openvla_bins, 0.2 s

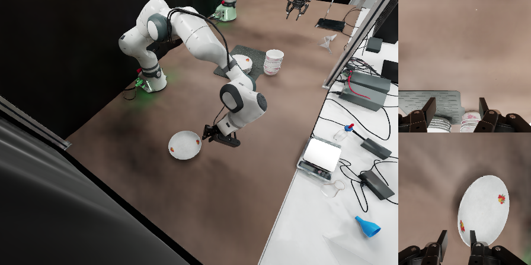R 42 30 907, -54 40 74, -84 -32 -43, 34. L 683 -840 1317, -26 87 42, 83 42 -35, 64. Camera 860, -8 -55 -83

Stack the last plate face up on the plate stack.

128 128 128 127 129 128 97 128 128 128 128 129 128 187
